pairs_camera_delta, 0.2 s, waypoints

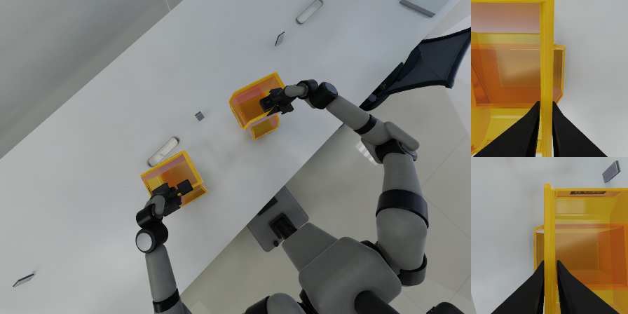R 137 -184 743, -45 34 83, -46 -88 11, 13. L -226 149 704, 19 1 98, 50 86 -11, 13. Camera 965, 0 -11 -99

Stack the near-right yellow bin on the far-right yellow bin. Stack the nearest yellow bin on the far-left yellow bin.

R: position x=-4 y=-1 z=+9 rotation rx=+1.0 ry=-0.6 rz=-0.4 grip=-13 | L: position x=-2 y=-1 z=+9 rotation rx=+0.3 ry=+0.0 rz=+0.1 grip=-13
